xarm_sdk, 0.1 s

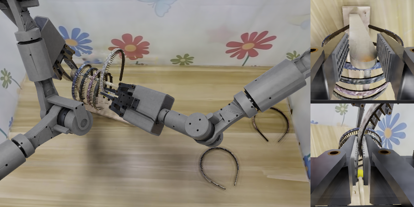R 397 154 257, 49 79 -37, 85 -33 41, 4. L 497 297 199, 10 -17 -98, 96 -25 14, 32. Camera 29 -3 878, 48 4 -87, 7 -100 0
right.set_servo_cartesian([397.3, 154.3, 256.9, 131.9, -56.2, 111.8])
right.set_gripper_position(43)
left.set_servo_cartesian([497.2, 297.5, 199.1, 172.0, 8.0, 74.0])
left.set_gripper_position(333)

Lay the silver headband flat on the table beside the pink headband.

right.set_servo_cartesian([410.3, 141.3, 281.3, 142.4, -53.3, 100.7])
right.set_gripper_position(0)
left.set_servo_cartesian([497.4, 297.3, 199.3, 171.9, 8.0, 73.9])
left.set_gripper_position(294)
